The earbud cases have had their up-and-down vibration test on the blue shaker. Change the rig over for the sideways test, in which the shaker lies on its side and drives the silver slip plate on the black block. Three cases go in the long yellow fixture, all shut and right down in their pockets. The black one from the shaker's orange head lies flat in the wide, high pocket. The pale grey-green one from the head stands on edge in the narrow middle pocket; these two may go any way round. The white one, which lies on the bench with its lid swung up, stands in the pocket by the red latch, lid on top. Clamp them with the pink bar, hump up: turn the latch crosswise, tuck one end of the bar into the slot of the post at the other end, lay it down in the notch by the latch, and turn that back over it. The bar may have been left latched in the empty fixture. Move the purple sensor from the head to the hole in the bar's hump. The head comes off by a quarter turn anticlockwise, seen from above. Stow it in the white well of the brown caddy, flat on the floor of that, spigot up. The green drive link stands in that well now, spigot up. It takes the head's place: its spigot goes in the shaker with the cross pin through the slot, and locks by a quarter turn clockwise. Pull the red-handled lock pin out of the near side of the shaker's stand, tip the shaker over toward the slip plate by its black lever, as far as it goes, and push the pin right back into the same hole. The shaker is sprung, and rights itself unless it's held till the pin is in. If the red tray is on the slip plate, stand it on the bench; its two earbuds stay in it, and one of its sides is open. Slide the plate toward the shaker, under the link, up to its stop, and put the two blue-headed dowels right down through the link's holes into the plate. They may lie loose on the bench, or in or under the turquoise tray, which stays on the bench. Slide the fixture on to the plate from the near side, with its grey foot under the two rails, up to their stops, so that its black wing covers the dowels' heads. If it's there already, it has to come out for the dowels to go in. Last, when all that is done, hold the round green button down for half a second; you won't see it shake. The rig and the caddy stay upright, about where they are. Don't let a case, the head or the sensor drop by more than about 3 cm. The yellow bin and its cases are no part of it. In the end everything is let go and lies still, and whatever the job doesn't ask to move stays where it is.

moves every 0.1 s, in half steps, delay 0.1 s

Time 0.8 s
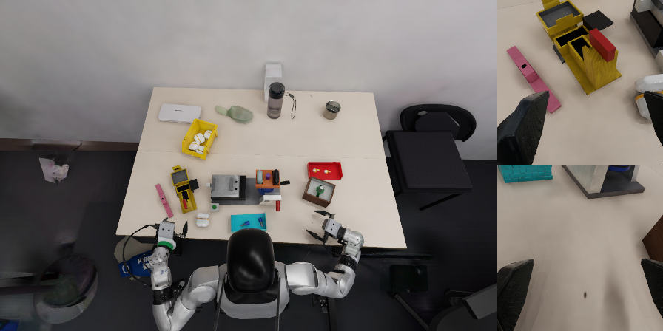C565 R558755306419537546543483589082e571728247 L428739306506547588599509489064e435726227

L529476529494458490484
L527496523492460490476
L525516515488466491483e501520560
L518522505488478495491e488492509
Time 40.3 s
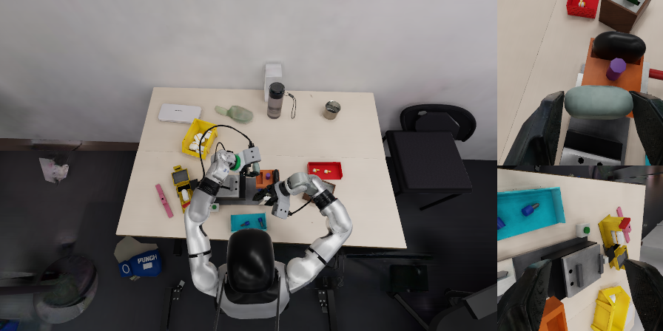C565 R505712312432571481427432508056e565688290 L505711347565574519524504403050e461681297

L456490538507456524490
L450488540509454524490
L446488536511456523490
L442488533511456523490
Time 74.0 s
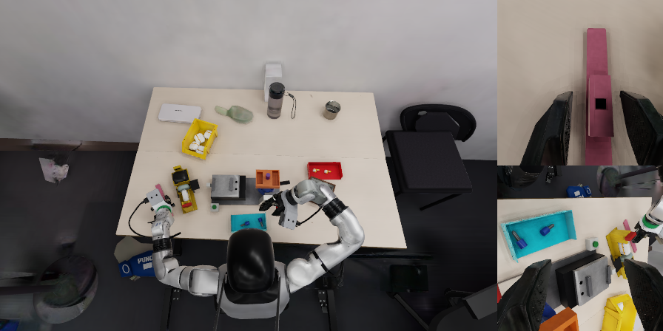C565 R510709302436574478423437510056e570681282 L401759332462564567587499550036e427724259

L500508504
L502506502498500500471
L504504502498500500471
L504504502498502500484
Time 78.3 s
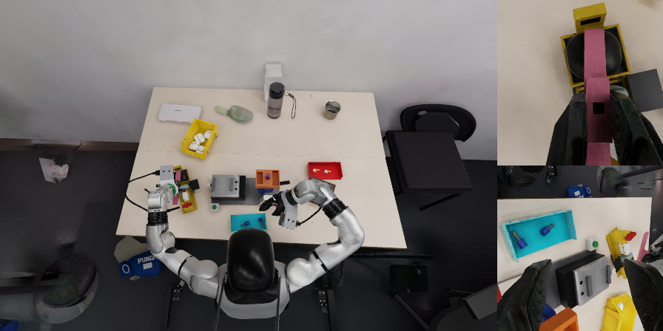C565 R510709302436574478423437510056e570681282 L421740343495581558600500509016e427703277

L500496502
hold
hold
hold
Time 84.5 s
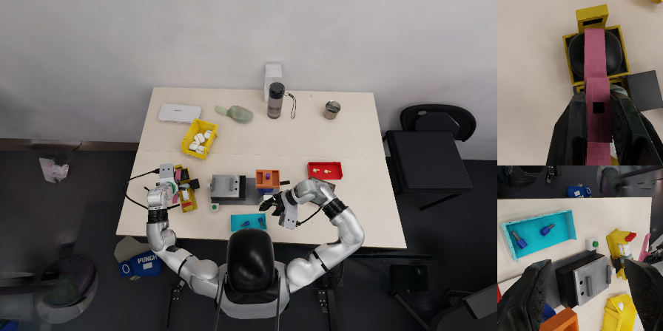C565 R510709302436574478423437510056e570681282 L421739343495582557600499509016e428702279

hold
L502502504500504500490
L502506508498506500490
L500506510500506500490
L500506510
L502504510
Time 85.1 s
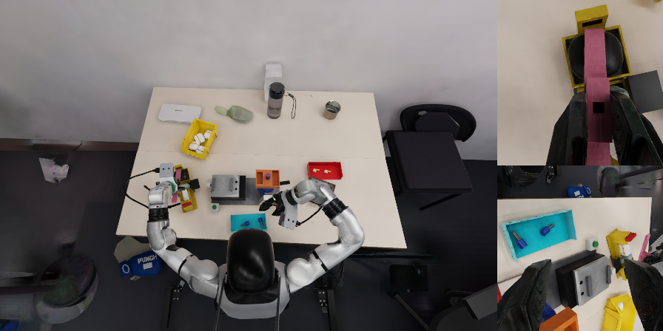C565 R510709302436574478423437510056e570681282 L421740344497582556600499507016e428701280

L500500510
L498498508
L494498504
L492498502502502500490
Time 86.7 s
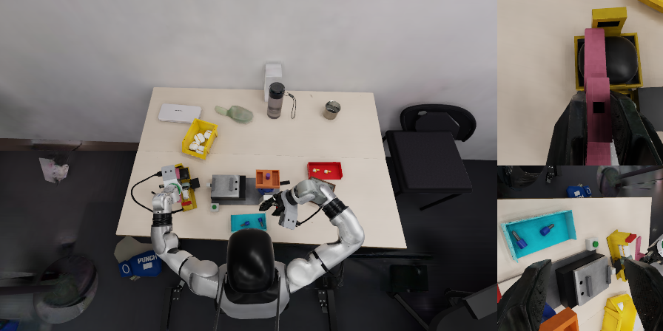C565 R510709302436574478423437510056e570681282 L421743346482575563597502525016e428710277

L522500507516490499490
L518498507512496499490
L514496505506500496490
L512496505
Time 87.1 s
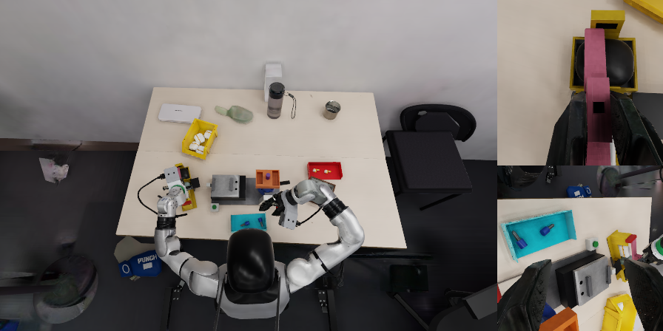C565 R510709302436574478423437510056e570681282 L423744346478572566595501530016e429714276

L510496504
L508496502
L508498502
L506496502
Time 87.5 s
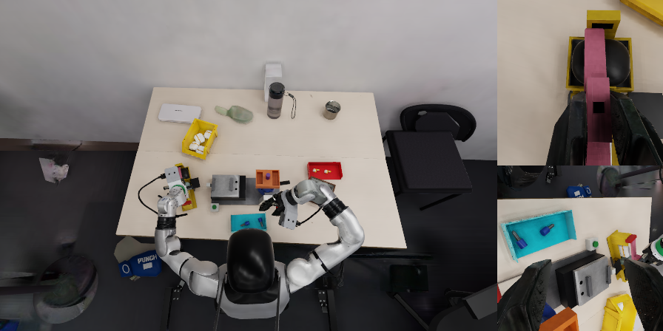C565 R510709302436574478423437510056e570681282 L423744347479572567596500530016e429714276

L504498502
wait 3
L500492500494500498490
L500486500486500495490
L502486494480500495490
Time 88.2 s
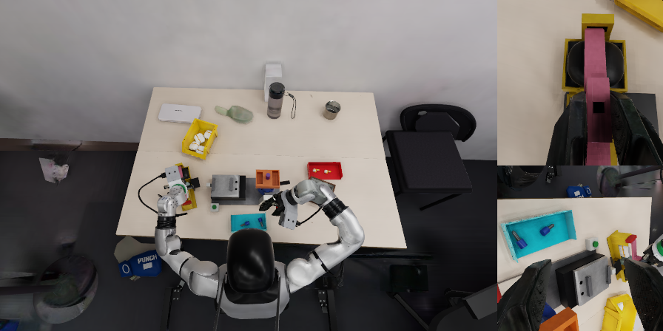C565 R510709302436574478423437510056e570681282 L425742348481573566596499528016e429712278

L501490488478502495490
L497496486478516497490
L489506483480530499490
L477512485482534503490
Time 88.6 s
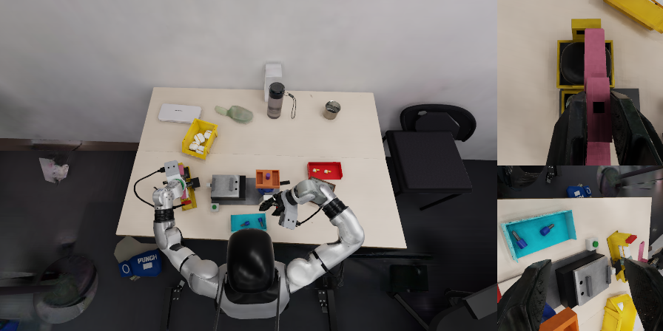C565 R510709302436574478423437510056e570681282 L426737347490579561598497519016e430705281

L475516487484534503490
L476518489486524503490
L478518489490512504490
L484514493494502504490
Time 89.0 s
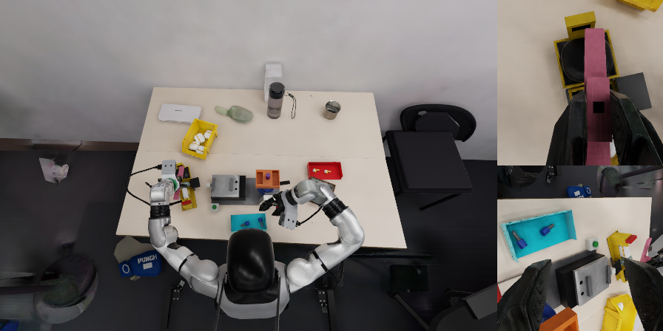C565 R510709302436574478423437510056e570681282 L424739346501583556600498502016e429700282

L488506495
L490502498
L492502498
L492502498
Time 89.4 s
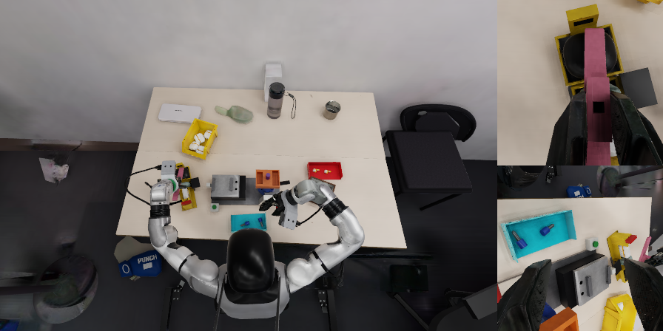C565 R510709302436574478423437510056e570681282 L423739346500583556600499502016e429699282

L492502498
L494502498
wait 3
L498504504504500500490
L498508506508502500490
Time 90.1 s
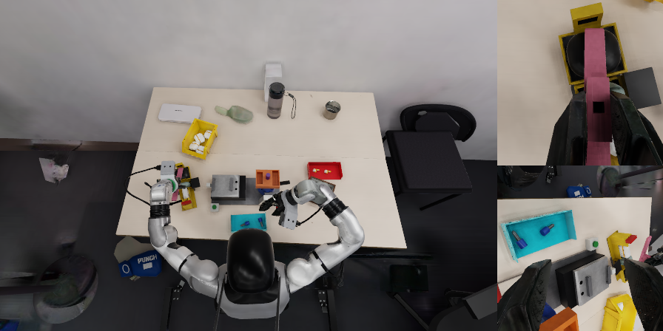C565 R510709302436574478423437510056e570681282 L422740345499583555600500503016e429700281

L500504510510502500490
L503498514512502499490
L505496514508502498490
L503498512
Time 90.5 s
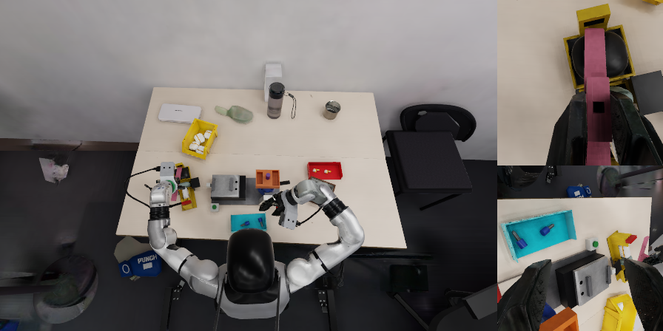C565 R510709302436574478423437510056e570681282 L421741347498581559600501503016e429701280

L500496508
L494500502502500500490
L490500498
L488498497504500500490
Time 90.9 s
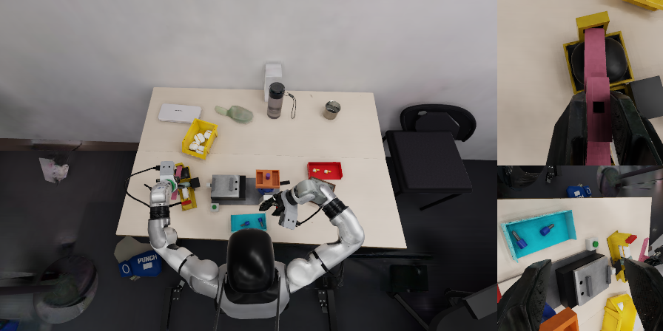C565 R510709302436574478423437510056e570681282 L420741347499580560600500502016e429701281

L494496500
L496498500
L500502504506496500490
L504504506512490501490
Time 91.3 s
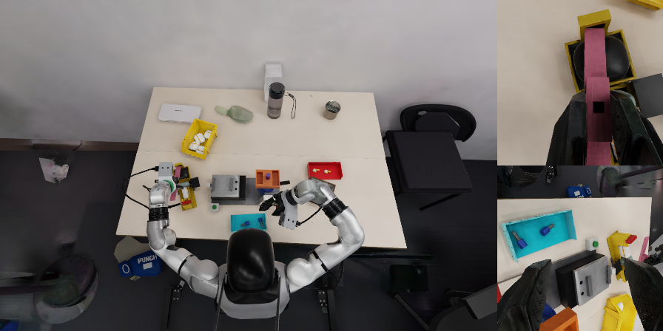C565 R510709302436574478423437510056e570681282 L419741347498579561600500503016e428702279

L510504508514486501490
L516504507512484499490
L520502507510484498490
L520502507510484498490
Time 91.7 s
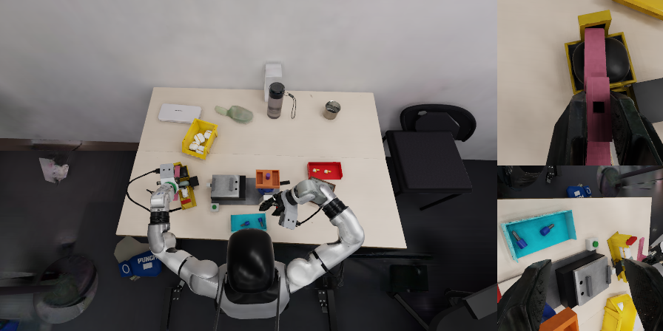C565 R510709302436574478423437510056e570681282 L420742348490574566599502513016e427706277

L522502505508482498490
L522502505508482496490
L520504503510486496490
L518506501514490499490
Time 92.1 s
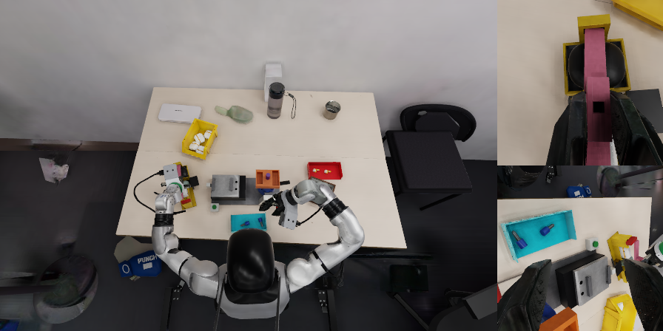C565 R510709302436574478423437510056e570681282 L422743349482571568597501524016e428711277

L516504501510496498490
L512500501
L510500502
L510500502
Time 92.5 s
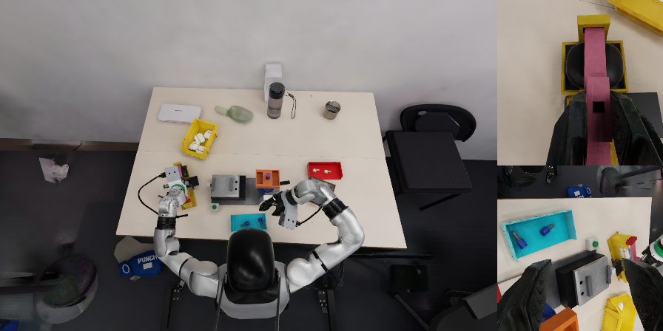C565 R510709302436574478423437510056e570681282 L423744349479568570596501527016e428713275

L510500500
L510500500
L508500500
L506500502
L504500500
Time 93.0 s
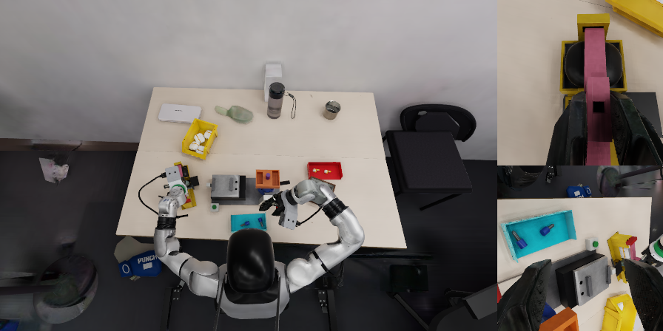C565 R510709302436574478423437510056e570681282 L424744349481568571596500526016e428714275

hold
hold
hold
L496498500
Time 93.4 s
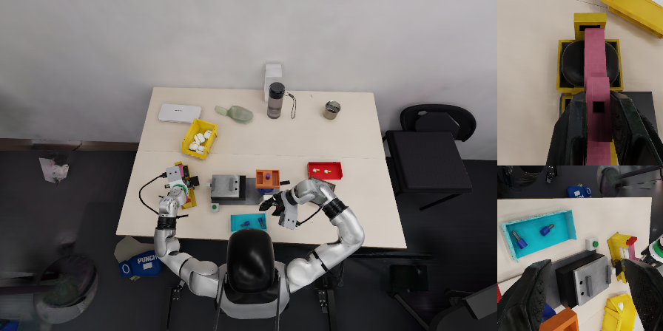C565 R510709302436574478423437510056e570681282 L425744349482568571597499525016e428713276

L496498500
L496492500492498500490
L498486500486498497490
L496484494480498495490
L497488488480496495490
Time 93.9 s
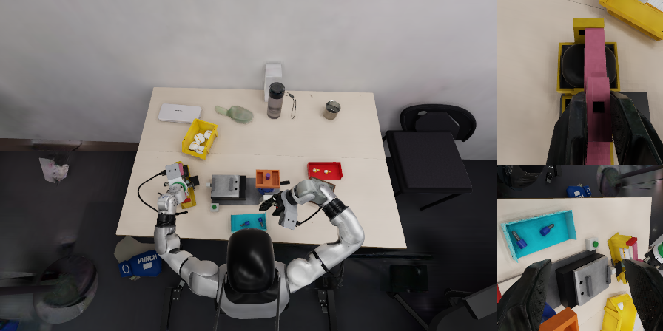C565 R510709302436574478423437510056e570681282 L425740350483572568597499526016e429710278

L491496486480508497490
L485502487484520499490
L482506489488520501490
L480510491488522501490
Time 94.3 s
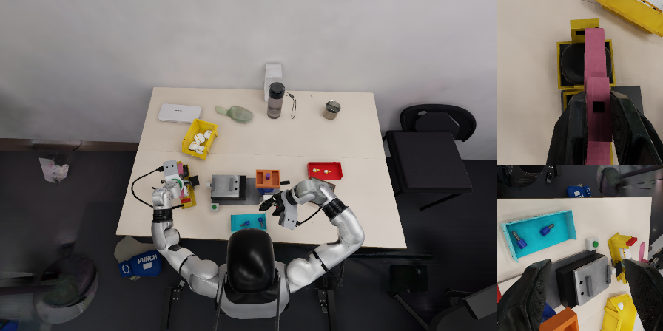C565 R510709302436574478423437510056e570681282 L424738348490577563598498517016e429705281

L484510495490528502490
L476508495490524504490
L480512493494512506490
L486510495496502504490
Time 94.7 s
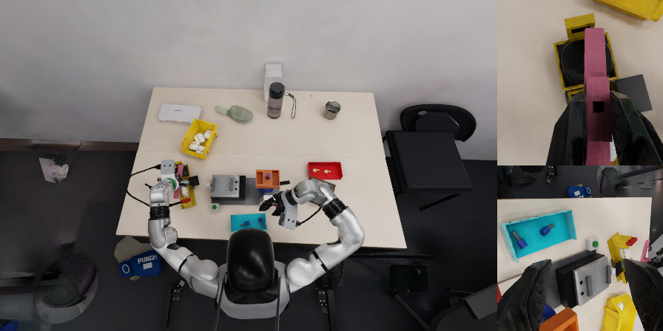C565 R510709302436574478423437510056e570681282 L422739348500580561600498503016e429700281

L492506496
L494502500
L494502500
L494502500
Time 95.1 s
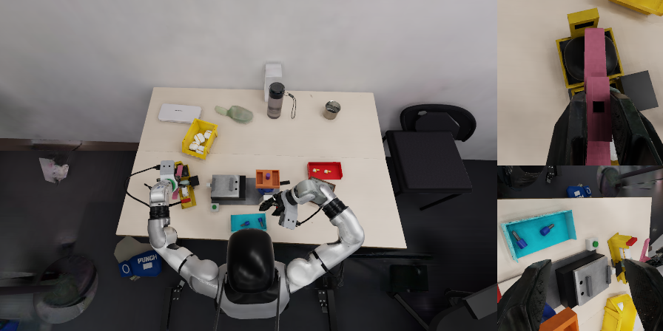C565 R510709302436574478423437510056e570681282 L422739348499580560600498503016e429700281

L496500500
hold
hold
L498504504
L496508506
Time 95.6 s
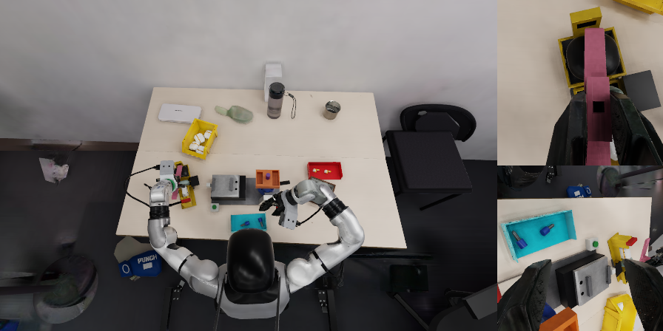C565 R510709302436574478423437510056e570681282 L421739348499580560600499504016e429700281

L496508508502500502490
L496508508
L498504508
L496506506
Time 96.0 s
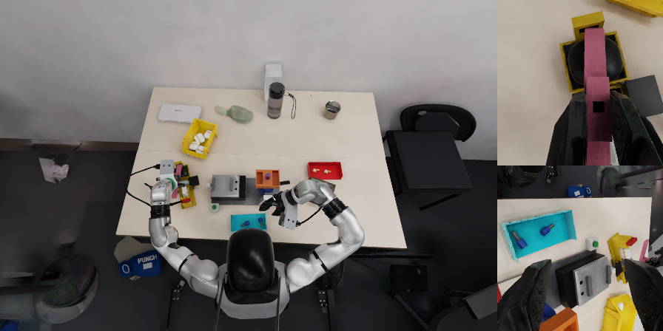C565 R510709302436574478423437510056e570681282 L421741349498580561600500504016e430700282

L494500504
L490500500
L488500497502500500490
L486500495
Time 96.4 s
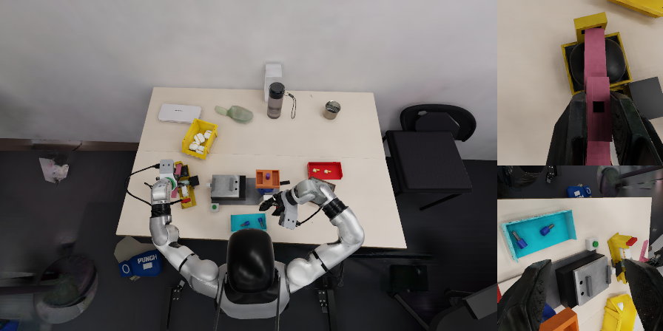C565 R510709302436574478423437510056e570681282 L420741350498579561600499503016e430700283

L488498497
L494498498
L496504502506496502490
L500508504512490501490
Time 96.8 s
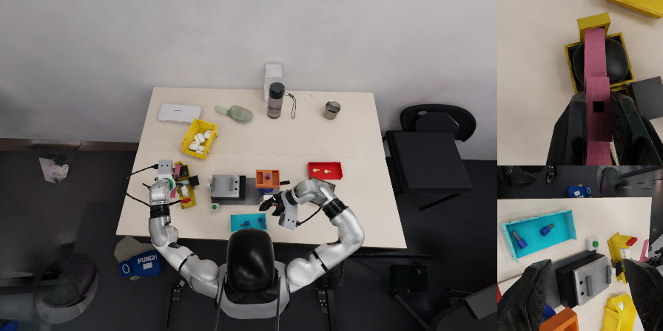C565 R510709302436574478423437510056e570681282 L419741350498579562600500503016e429701281

L506506506514484501490
L512504505510482500490
L514502503508482500490
L516502501508482500490
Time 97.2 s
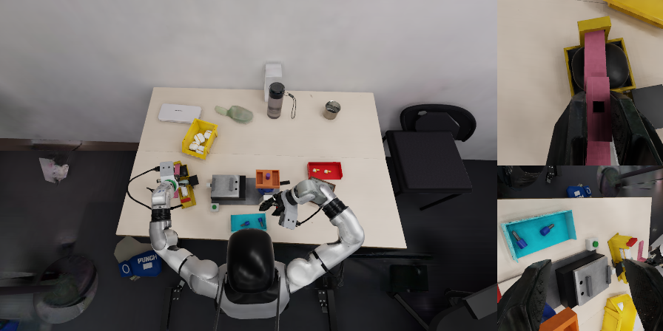C565 R510709302436574478423437510056e570681282 L420742351490574567599501513016e428706279

L518502501508482498490
L520504503508482498490
L518506501510486498490
L516506501512488501490
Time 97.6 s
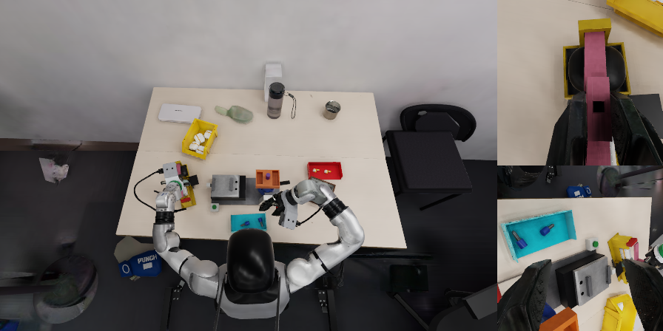C565 R510709302436574478423437510056e570681282 L422743351482570569597501525016e429710278

L512504499508494500490
L510502498
L508500498
L508500500
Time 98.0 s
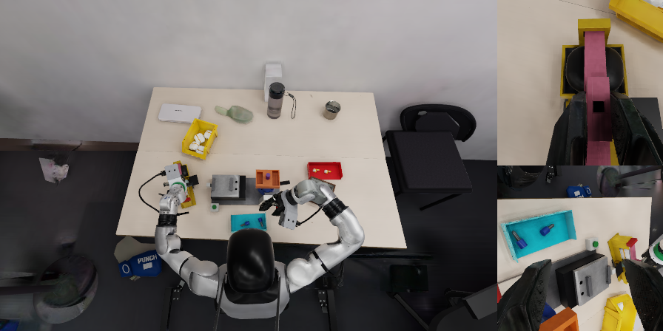C565 R510709302436574478423437510056e570681282 L422744351478567571596501528016e429713277

L506500500
L506500500
L506500500
L506500500
L504500500
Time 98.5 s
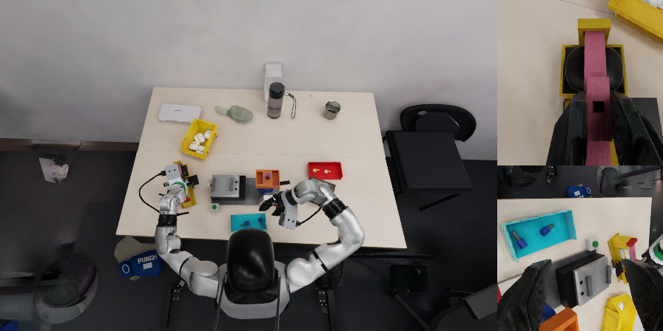C565 R510709302436574478423437510056e570681282 L423744351479567571596501528016e429713277

hold
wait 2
L500500504496498498490
L500498508492496496490
L498502506498494492490
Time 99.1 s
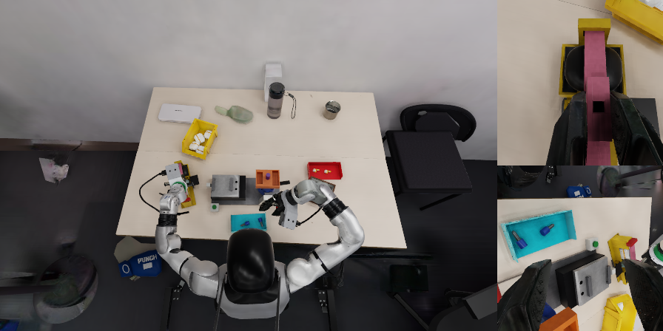C565 R510709302436574478423437510056e570681282 L424743352480569570596499528016e429713278

L494508500504494492490
L492504498506498492490
L492504496504502496490
L492504496
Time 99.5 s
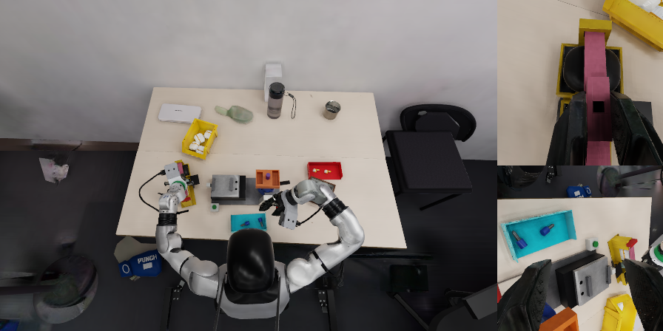C565 R510709302436574478423437510056e570681282 L424744352483568572596494528016e429713278

L492504496500504502490
L490504496
L490506496500506504490
L494508496502502510490
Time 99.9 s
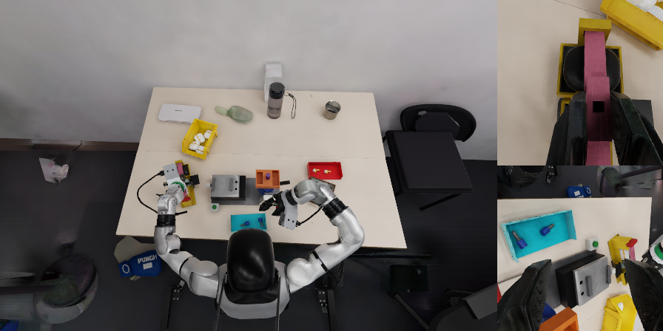C565 R510709302436574478423437510056e570681282 L423744352486567573596492525016e429713277

L496510496501498516490
L496508496499496514490
L496506496500498508490
L494504498
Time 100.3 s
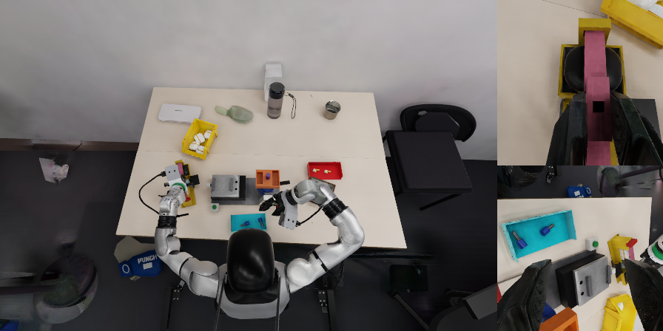C565 R510709302436574478423437510056e570681282 L424744352482565574597497526016e429714276

L494504498
L494504498
L494504498
L494504498
